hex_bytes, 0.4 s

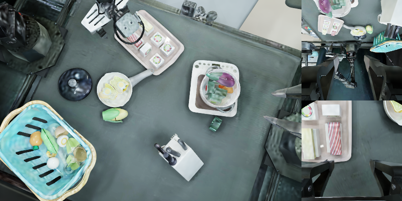R -125 656 345, 6 100 -7, -71 -1 -71, 60. L 247 470 71, -77 57 30, -36 1 -93, 46. Camera 757, -1 98 18, 100 1 0

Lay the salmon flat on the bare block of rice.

5EEAB452F7FB9987FF00F8007F98068017FA800493
